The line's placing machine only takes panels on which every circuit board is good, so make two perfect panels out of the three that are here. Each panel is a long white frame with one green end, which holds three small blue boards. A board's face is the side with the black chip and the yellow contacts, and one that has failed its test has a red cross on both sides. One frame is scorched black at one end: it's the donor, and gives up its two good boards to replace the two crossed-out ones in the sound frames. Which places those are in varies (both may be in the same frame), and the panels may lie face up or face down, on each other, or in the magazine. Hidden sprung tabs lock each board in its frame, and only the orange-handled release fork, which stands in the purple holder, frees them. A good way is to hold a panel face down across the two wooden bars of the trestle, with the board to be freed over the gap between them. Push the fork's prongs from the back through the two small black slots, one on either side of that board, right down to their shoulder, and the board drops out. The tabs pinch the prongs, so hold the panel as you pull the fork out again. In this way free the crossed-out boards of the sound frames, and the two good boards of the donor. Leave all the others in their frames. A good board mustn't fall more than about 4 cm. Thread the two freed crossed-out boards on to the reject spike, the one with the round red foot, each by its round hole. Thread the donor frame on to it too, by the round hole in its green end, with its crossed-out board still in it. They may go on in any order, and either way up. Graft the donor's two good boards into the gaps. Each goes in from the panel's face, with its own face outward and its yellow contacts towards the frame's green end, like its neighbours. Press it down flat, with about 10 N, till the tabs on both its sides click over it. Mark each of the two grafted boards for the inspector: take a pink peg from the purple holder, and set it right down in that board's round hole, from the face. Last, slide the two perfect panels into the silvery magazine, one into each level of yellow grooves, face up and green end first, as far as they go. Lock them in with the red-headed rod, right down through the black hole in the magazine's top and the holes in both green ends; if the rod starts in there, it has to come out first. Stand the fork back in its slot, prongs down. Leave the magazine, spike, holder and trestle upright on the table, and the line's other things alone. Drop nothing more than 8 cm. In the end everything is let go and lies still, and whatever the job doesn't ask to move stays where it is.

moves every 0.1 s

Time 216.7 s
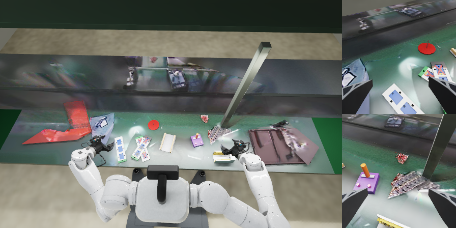C560 R597791362472559576594500534089e608723242 L394787370534558574590504456090e415778262

R487502500495497505491 L510508498498500501490
R475503500491494510491 L520516496495501502490
R456504502485490516494 L537530492491501503494e504496476
R442507502479488522500 L547538490489501504500e505494472
R434510503477486525500 L554548485487503504500
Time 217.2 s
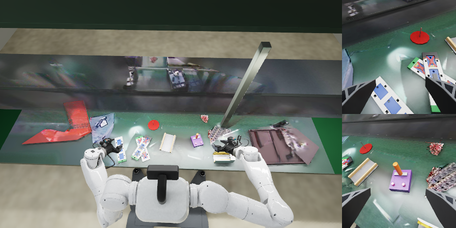C560 R576793362444563554582537543081e612721257 L409800368531569566589503455081e418777255

R434513502476486525500 L553550486488503504500
R434517501476487525500 L552551487489502503500
R435519500476488526500 L550551488489502503500
R436524499476489526500 L542548492491502502500
R435526499477490525500 L534544495493502502500
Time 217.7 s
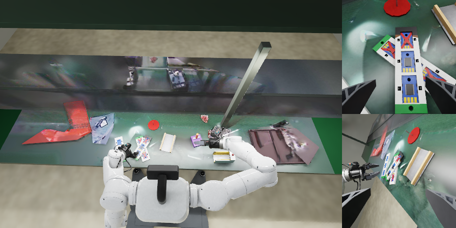C560 R541799364409537517540587529081e608718300 L431825362527582551588501452081e426778251

R435528498477491525500 L520533499496501501500e521506505
R435527498478493526500 L511522502e520506506
R442524496482495521500 L504510503
R450520493486496516500 L501503501
R466510493492498509500
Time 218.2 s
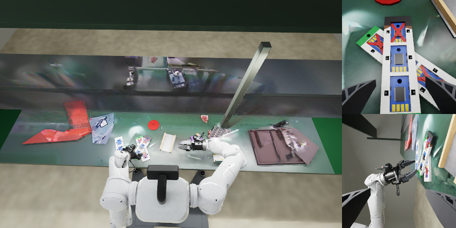C560 R513809362400502501502600501081e587741322 L436833362527583549587500451081e432780253

R477505490497499503500
R491500496
R497499498e503504496 Le506501502
Re503503496 Le506501502
hold
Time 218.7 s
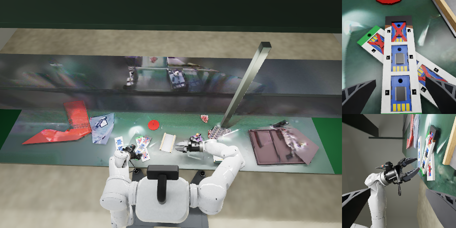C560 R509810361400500501500600500081e585743321 L435833362527583549588500452081e434780253

hold
hold
L500505501
L500511502
L501516503
L503517504
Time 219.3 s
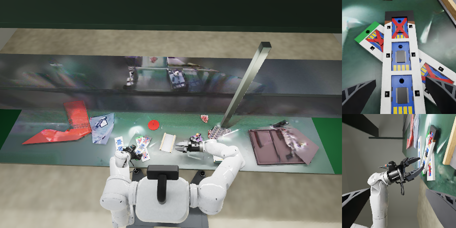C560 R509810360400500501500600500081e585743321 L435838363527583549587501452081e435780254

L504514503
L503511503
L502506502e507502504
L502503501e507501503
L501501501500499499467
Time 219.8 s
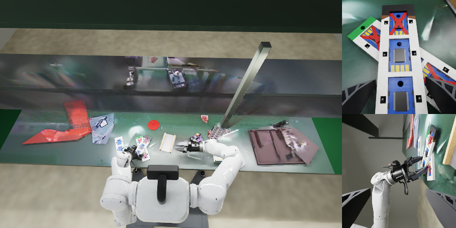C560 R509810360400500501500600500081e585743321 L436842364527583549587500452081e437781255

L500501500499499500467
L500500500499500500480
L500500500500500500487
L500500500500500500487
L500500500500500500487
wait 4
L500488500501501501490
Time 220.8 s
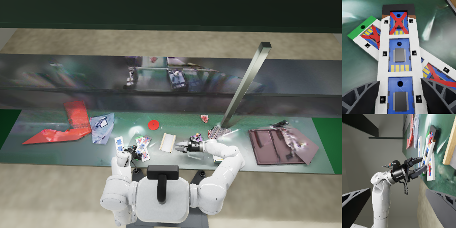C560 R509810360400500501500600500081e585743321 L436842364527583549588500452062e437781256

L500475501
L502471503510508511490
L503474504518514521490
L508481500521518526490
L508484500523520528490
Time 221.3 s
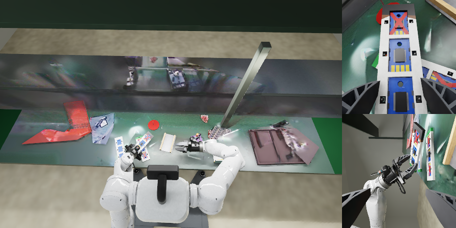C560 R509810360400500501500600500081e585743321 L437828368514573567570541441062e435777245

L509485498523521529490
L509486498523521529490
L516486499524524525490
L522488499524526522490
L530489499524530516490
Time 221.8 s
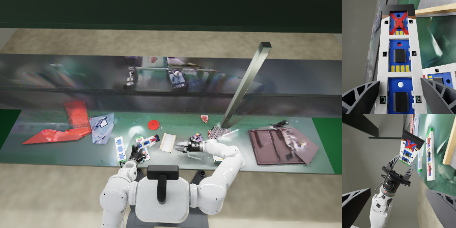C560 R509810360400500501500600500081e585743321 L443819370517544588520586453062e425769234

L538490500523534511490
L542491502520537505490
L549489505518539501490
L551489507515539497490
L555489507513541494490
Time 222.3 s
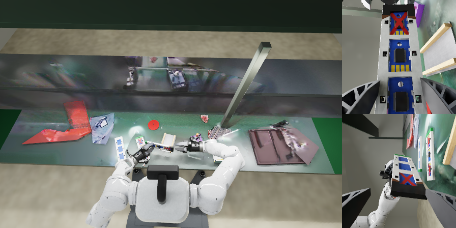C560 R509810360400500501500600500081e585743321 L468814368573515567495598483062e406771252

L548489510511536494490
L540489512510530495490
L529491510507521496490
L520493509504513497490e496493547
L511495505502506498490e494493526
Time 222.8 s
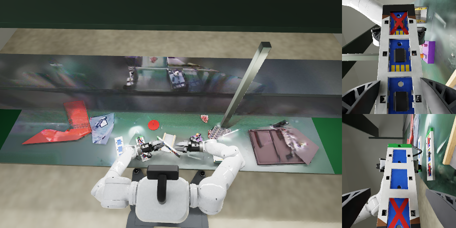C560 R509810360400500501500600500081e585743321 L488810370597500526500600499062e405773285

L502499502501503501490
hold
hold
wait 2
R496501497
R492502494
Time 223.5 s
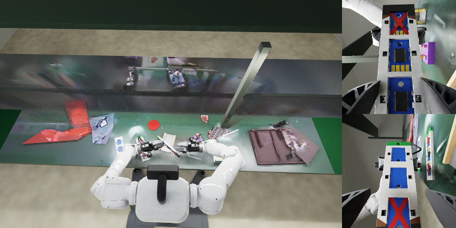C560 R508810360400501501501600500081e586743321 L488810371597501524500600499062e404772287

R489501492
R488500491
R490500493
R492499495
R495499497e503504495
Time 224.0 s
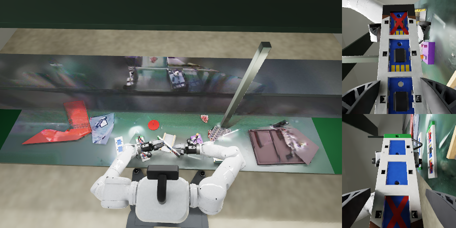C560 R503810356400501500501600499081e586743321 L488810371597501524500600499062e404772287

R497499498e503504495
R500499500500500501467
R500500500500500500467
R500500501500500500480
R500500501500500500487
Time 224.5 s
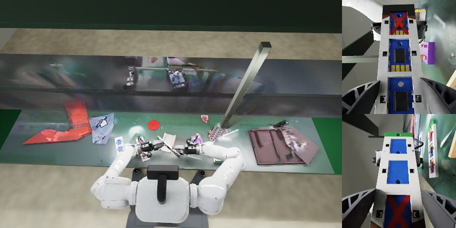C560 R503810356400500500500600499062e587744319 L488810371597501524500600499062e404772287

R500500501500500500487
R500500500500500500487
R500500500
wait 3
L500499500500500500516
L500499500500500500516
L500500500500500500512
L499502500
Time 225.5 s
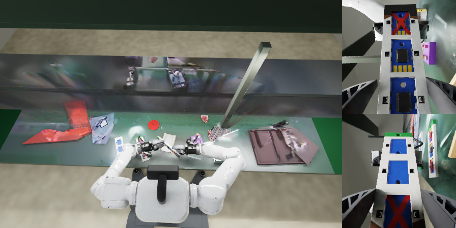C560 R503810356400500500500600499062e587744320 L488809371597500524500600500076e404772287

L499502500
L499502500
L499502500
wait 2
R510501506502499499490 L491500493
R520501512503499499490 L483500486
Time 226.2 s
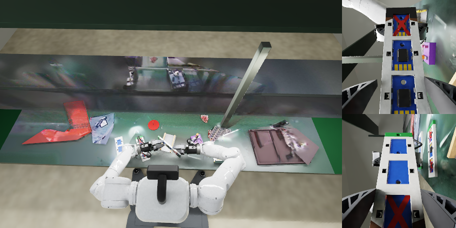C560 R505810357400500500500600501062e587743320 L486809369597500524500600500076e401771286

R525506508516495494490 L471505489498497511500
R525511498527490489490 L465509495497495522500e459470481
R526512494534488487490 L461508504496493531500e455460486
R526514491537487485490 L460512507494493538500
R524514489537487485490 L461510511494492540500
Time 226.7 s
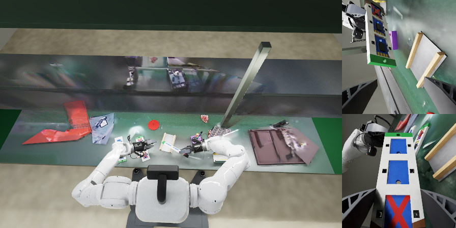C560 R518818354405528487516582554062e592736319 L468815372581548534453588490076e386758281

R524514489538487486490e524476485 L461511513494491541500
R524516488537486486490e524479482 L462512514495491541500
R523517490537486487490 L463512516495492541500
R522518490537487487490 L468513516495493538500
R523521487536487487490 L471514519496493537500
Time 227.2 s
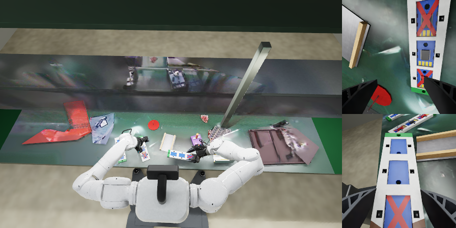C560 R531829349421561496511521597062e602726312 L445825378518592534409529470076e387757290

R516526489526490491490 L476519518497493531500
R509531492517494494490 L483522516497494525500
R504529495508497497490 L491521509498497514500
R500523496 L501517506500500504500
R499515501 L499510502
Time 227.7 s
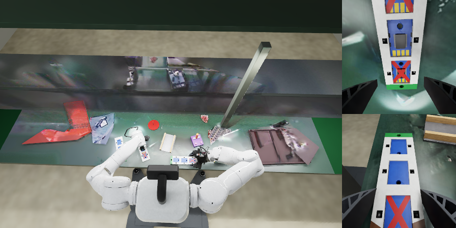C560 R535842346426567503504500600062e602728310 L438835384488594532407500464076e398764300

R499508501 L500504499
R499503502
Le497496503
Le497496503
hold
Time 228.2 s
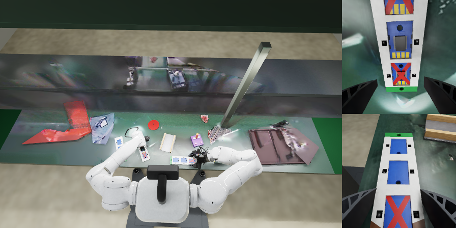C560 R535843346426567503504500600062e601730311 L438835384487594532407500464076e398763301

hold
hold
hold
R500501500500500500516 L500505501
R500501499500500500516 L499511501499500500500
R500488499500500500512 L498516501
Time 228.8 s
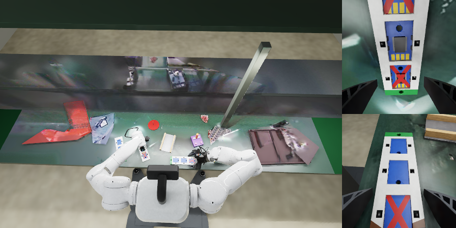C560 R535843346426567503504500600075e601729311 L438838384488594532407500464076e398763301

R500475500 L499517502
R492467506489507507500 L500515501
R485465510478513514500 L500512501
R482470516473517518500 L500507501
R480475517469519519500 L500504500
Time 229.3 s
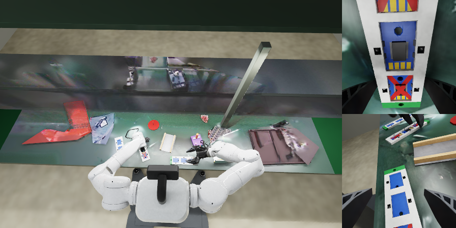C560 R528827350413549499520536591076e602728311 L437844385488594531407500464076e400765301

R479479515467519519500 L500501501500500500471
R478479517468519520500 L500501500500500500471
R478481516468519520500 L501500500500500500483
R478483515467519520500 L501500500500500500487
R478484515467519520500 L501500500500500500487
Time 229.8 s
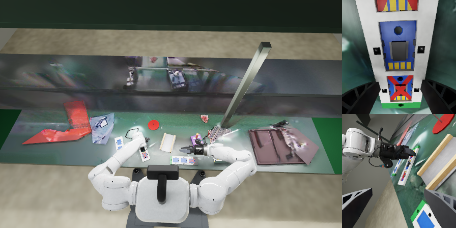C560 R517815359402516514520588542076e597738313 L437844385488594531407500464062e400765302

R478486514467519520500 L501500500500500500487
R476487510471516518500 Le498497503
R472490505475514515500 Le497496503
R474493500486508509500
R478497494495502504500
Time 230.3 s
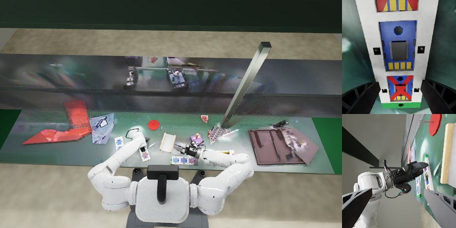C560 R505810364406501534501600500076e595743311 L438844385487594531407500464062e399764302

R488499497
R495500498
hold
hold
L501487500500500499490
L502475500501500498490
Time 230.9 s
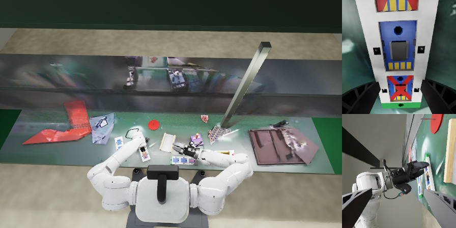C560 R503810363406500535500600499076e595744311 L438841384489594531407501464062e398763301

L517465500508499487490
L532463497513498475490
L541467489515498467490
L545470486517498463490
L547476482517498462490
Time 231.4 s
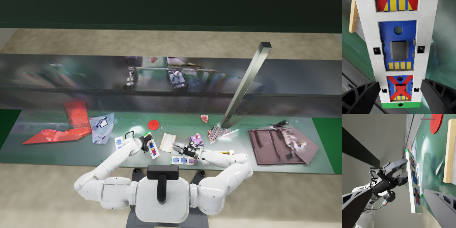C560 R503810363406501535500600499076e595744311 L457823385530579553421552468062e387758288

L546481481516498462490
L547485481516498461490
L547487482516497461490
L543492484513497465490
L539495487511498470490
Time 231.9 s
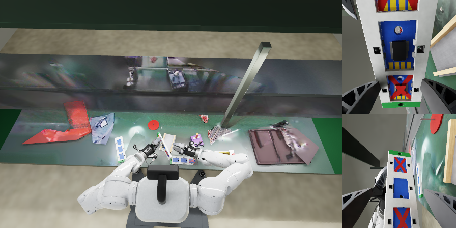C560 R503810363406501535500600499076e595744311 L483811377567517573482598493062e394766271

L528497492508498479490e535526490
L520499494505499486490e527519494
L509499498503499493490
L503501500
hold
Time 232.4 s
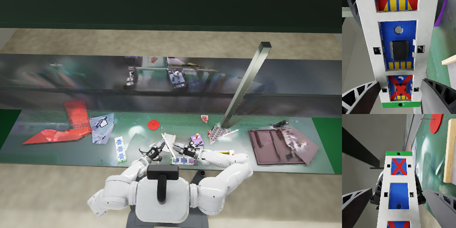C560 R503810363406501535500600499076e595744311 L489810375567501574499600500062e403773269

hold
L501498500
L501498500
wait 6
R496500498
R491500496
R487499495
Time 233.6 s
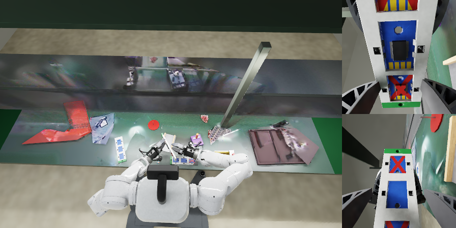C560 R501810362406501535501600500076e594744311 L489810375567500574500600500062e403773269

R485499495
R488499496
R490499497
R494500499
R496500499
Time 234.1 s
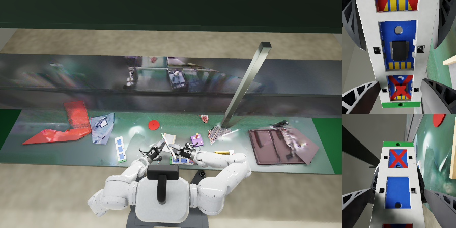C560 R496810361406501535501600499076e593745312 L489810375567500574500600500062e403773269

R499500500500500500471
R500499500500500500471
R500499500500500500483
R500500500500500500487
R500500501500500500487
R501500501500500500487
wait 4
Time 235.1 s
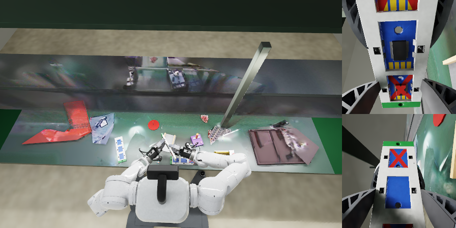C560 R496810361406501535500600500062e593745312 L489810375567500574500600500062e403773269

L500500500500500500516
L500500500500500500516
L500500500500500500512
hold
hold
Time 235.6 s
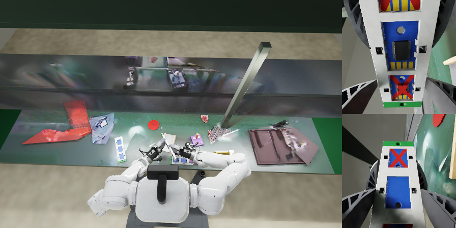C560 R496810361406501535501600500062e593745312 L489810375567500574500600500077e403773269

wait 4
R512500502502499499490 L491501494
R525501504503498497490 L481500488
R538505501516493487490 L479502486
R543506495527487479490 L482502487
R546507495532485476490 L490502492
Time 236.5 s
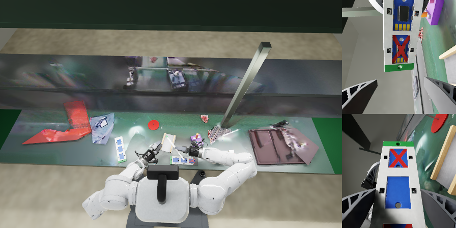C560 R511812359403514522520594528062e599737310 L482810371567500574500600501077e398769266

R545509494534485474490 L496502497
R543512491534484474490
R542512491533484475490
R542515491533484474490
R541516491533484475490
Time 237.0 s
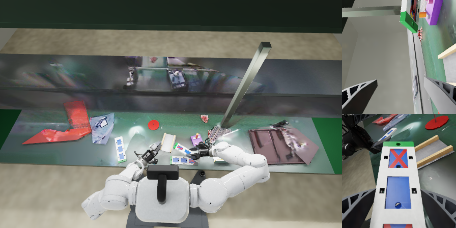C560 R534821353415551512537542583062e607724303 L482810370567500574500600500077e398769265

R535515492529486478490
R531514493526488481490
R521509494518491487490
R513506496511495492490
R505502499506497497490
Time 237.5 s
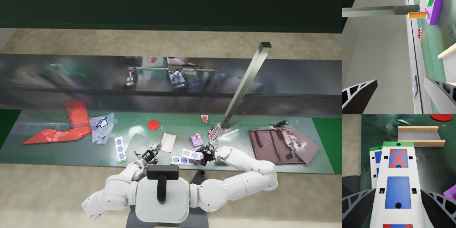C560 R546827350428567519527501596062e611720294 L482810370567500574500600500077e398769265

hold
hold
hold
hold
Le491495510
